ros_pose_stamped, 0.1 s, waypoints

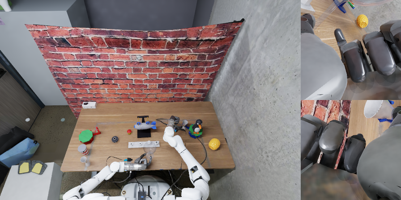R 668 -317 153, 25 -93 -27, -97 -25 -3, 60, tips -74 -129 230, -69 -203 231, -30 -140 134, -6 -137 140, 10 -146 127. L 410 -17 68, 87 -49 2, -49 -87 7, 37, tips -61 147 219, -60 194 219, -28 154 120, -7 157 116, 12 162 110. Camera -71 -41 1339, 65 0 -76, -2 -100 -1
right_pose: {position: {x: 0.6680, y: -0.3167, z: 0.1534}, orientation: {x: 0.623, y: -0.496, z: 0.486, w: 0.361}}
right_gripper: {position: 0.0599}
right_thumb: {thumb_x: -0.0739, thumb_y: -0.1287, thumb_z: 0.2303}
right_index: {index_x: -0.0687, index_y: -0.2028, index_z: 0.2305}
right_middle: {middle_x: -0.0296, middle_y: -0.1395, middle_z: 0.1339}
right_ring: {ring_x: -0.0060, ring_y: -0.1371, ring_z: 0.1395}
right_little: {little_x: 0.0097, little_y: -0.1461, little_z: 0.1270}
left_pose: {position: {x: 0.4096, y: -0.0173, z: 0.0680}, orientation: {x: 0.682, y: -0.152, z: 0.685, w: 0.205}}
left_gripper: {position: 0.0370}
left_thumb: {thumb_x: -0.0612, thumb_y: 0.1471, thumb_z: 0.2189}
left_index: {index_x: -0.0601, index_y: 0.1944, index_z: 0.2193}
left_middle: {middle_x: -0.0282, middle_y: 0.1535, middle_z: 0.1196}
left_ring: {ring_x: -0.0075, ring_y: 0.1570, ring_z: 0.1163}
left_little: {little_x: 0.0118, little_y: 0.1616, little_z: 0.1101}

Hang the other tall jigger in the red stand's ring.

right_pose: {position: {x: 0.6683, y: -0.3167, z: 0.1531}, orientation: {x: 0.625, y: -0.493, z: 0.483, w: 0.364}}
right_gripper: {position: 0.0624}
right_thumb: {thumb_x: -0.0739, thumb_y: -0.1288, thumb_z: 0.2303}
right_index: {index_x: -0.0685, index_y: -0.2022, index_z: 0.2306}
right_middle: {middle_x: -0.0295, middle_y: -0.1395, middle_z: 0.1340}
right_little: {little_x: 0.0097, little_y: -0.1462, little_z: 0.1270}
left_pose: {position: {x: 0.3890, y: -0.0034, z: 0.0693}, orientation: {x: 0.686, y: -0.147, z: 0.682, w: 0.206}}
left_gripper: {position: 0.0397}
left_thumb: {thumb_x: -0.0611, thumb_y: 0.1472, thumb_z: 0.2188}
left_index: {index_x: -0.0600, index_y: 0.1943, index_z: 0.2193}
left_middle: {middle_x: -0.0282, middle_y: 0.1534, middle_z: 0.1198}
